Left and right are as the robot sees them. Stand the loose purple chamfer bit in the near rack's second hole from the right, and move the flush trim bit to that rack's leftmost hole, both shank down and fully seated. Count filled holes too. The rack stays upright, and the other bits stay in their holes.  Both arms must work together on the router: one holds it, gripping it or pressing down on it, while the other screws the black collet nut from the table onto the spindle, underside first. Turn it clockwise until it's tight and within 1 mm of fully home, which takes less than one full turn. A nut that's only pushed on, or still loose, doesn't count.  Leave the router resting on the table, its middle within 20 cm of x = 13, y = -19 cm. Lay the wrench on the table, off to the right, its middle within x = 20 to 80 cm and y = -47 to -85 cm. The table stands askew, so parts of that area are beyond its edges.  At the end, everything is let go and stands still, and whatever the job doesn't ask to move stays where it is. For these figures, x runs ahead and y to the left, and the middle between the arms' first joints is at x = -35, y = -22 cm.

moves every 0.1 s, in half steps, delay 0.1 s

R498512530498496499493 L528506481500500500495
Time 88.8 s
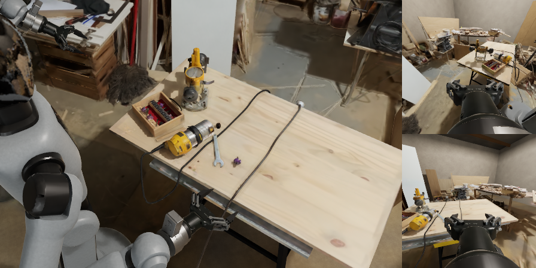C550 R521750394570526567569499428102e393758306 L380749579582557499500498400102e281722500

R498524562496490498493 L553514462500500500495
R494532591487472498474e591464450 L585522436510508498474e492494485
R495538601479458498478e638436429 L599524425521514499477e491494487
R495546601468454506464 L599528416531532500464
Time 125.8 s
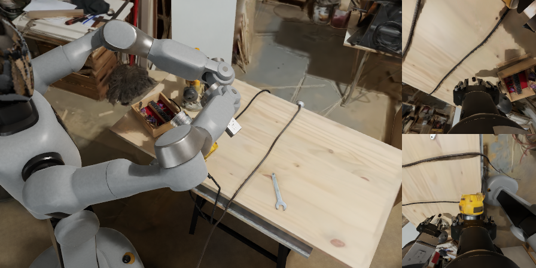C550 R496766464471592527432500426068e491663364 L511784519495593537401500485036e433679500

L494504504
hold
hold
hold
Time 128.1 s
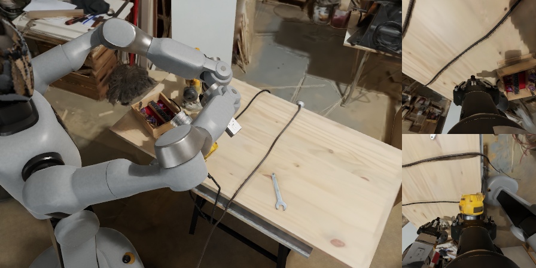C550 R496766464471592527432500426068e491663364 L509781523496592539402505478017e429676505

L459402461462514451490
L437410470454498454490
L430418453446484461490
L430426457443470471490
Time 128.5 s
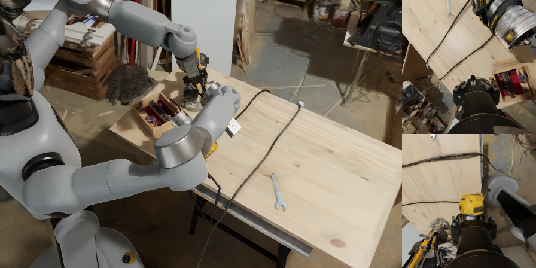C550 R496766464471592527432500426068e491663364 L501760518526596514408529473017e399662529

L426432460442462482490
L424450450438460493490
L424460452437458499490e390516527
L424478452435460505490e401506514
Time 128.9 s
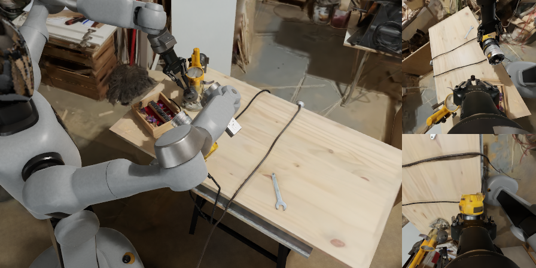C550 R496766464471592527432500426068e491663364 L486748510538591481425518437017e370669544

L425486457436464507490
L420498450435470509490
L419498438437476508490
L463514432461488507490e465518502
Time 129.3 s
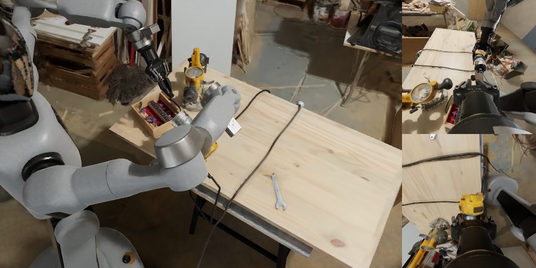C550 R496766464471592527432500426068e491663364 L470744499542576450443480420017e352674547

L509528430485496503490
L529524443
L529522461
L519510481e533468492
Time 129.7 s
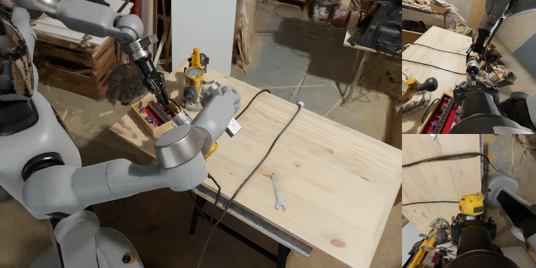C550 R496766464471592527432500426068e491663364 L471749487543570443447469421017e352675547

L507502495e513472491
hold
hold
hold
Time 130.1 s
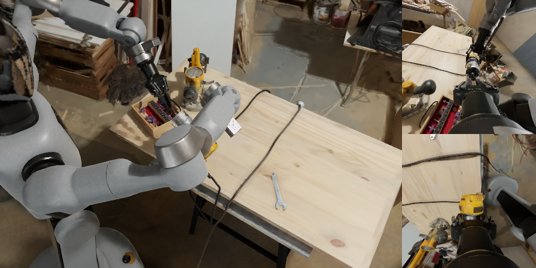C550 R496766464471592527432500426068e491663364 L473750486543570443447469421017e355672546

hold
hold
hold
hold
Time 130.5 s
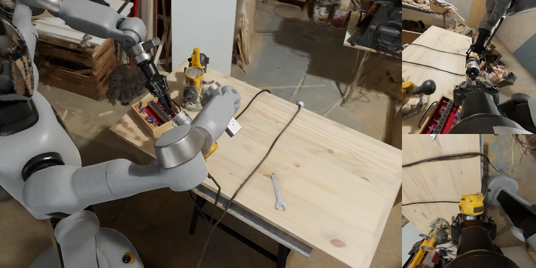C550 R496766464471592527432500426068e491663364 L473749486543570443447469421017e356671546

L503500499
L507502499
L508504497
L507506495e518464487
L507504495e520456483
L505506498
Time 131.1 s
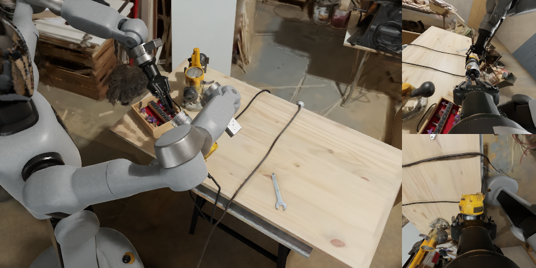C550 R496766464471592527432500426068e491663364 L474750485543570443447468422017e358668545

L506506496
L507506495
L507504495e518470487
L507504495e520464483
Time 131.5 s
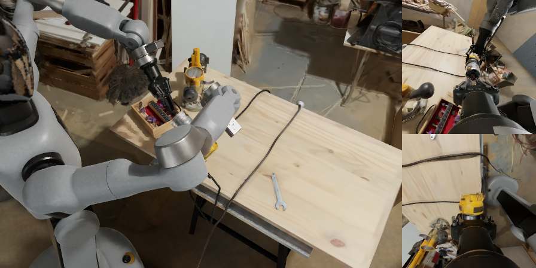C550 R496766464471592527432500426068e491663364 L476751484543570443447468421017e361665543

L500500500
R495498502 L500500500
R495498502
R496498500
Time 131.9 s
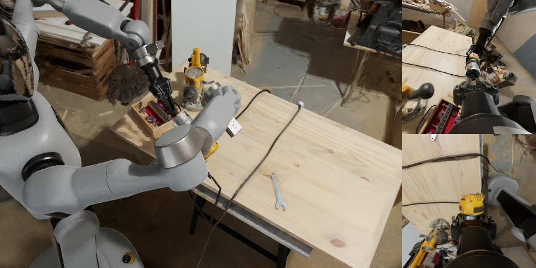C550 R497766464471592527432500427068e491663364 L476751484543570443447469421017e362661542

R496498500
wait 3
L502500501521510481490
L502500501541522463490
R496498500 L500498496549526453490
R496500500 L500498496549526453490
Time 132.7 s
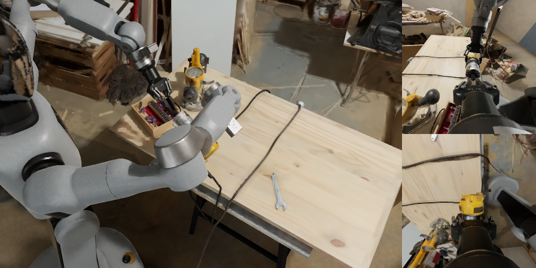C550 R497766464471592527432501427068e491663364 L476751484550572452436494424017e359660541

R496500498 L498500495548526455490
R496502498 L498500495548526455490
R496502498 L497500496548526455490
R496502498 L497500496547526457490
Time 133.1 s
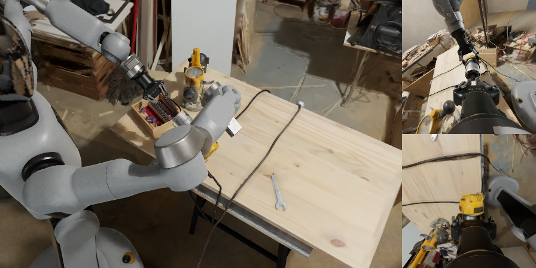C550 R497766464471592527432501427068e491663364 L477751484566568466428542444017e352660541

L497500496526514475490e482520509
L498500499505504494490e489518508
hold
L504498502
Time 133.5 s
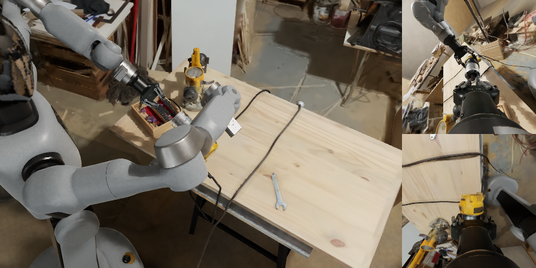C550 R496766464471592527432500426068e491663364 L476751484572563470431560459017e349663542

L502498501
L502496501
L502496501
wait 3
L502498501501500498514
L502498501501500498511
L500498500500498500509
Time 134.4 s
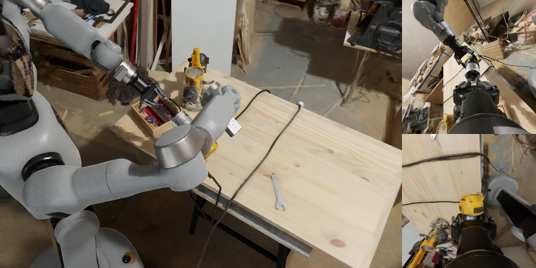C550 R496766464471592527432500426068e491663364 L477751484573562470432560459021e349663542

L498504499
L498504499
L498504499
L498504499
